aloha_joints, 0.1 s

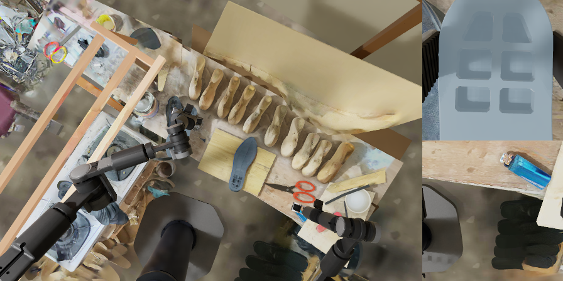R joints -59 63 89 -102 33 135 12, 449 -427 183, -5 0 -100, -5 -100 0, 75. L joints -138 -101 150 -52 -22 81 -51, 667 124 95, 27 3 -96, -4 -100 -5, 59. Camera 535 -17 1364, 4 1 -100, 33 -94 0
[-2.407, -1.768, 2.621, -0.912, -0.378, 1.410, -0.889, 0.79, -1.022, 1.096, 1.552, -1.783, 0.574, 2.348, 0.213, 1.00]

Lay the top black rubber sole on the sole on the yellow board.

[-2.368, -1.785, 2.599, -0.965, -0.307, 1.440, -0.927, 0.65, -1.017, 1.094, 1.552, -1.780, 0.575, 2.349, 0.209, 1.00]
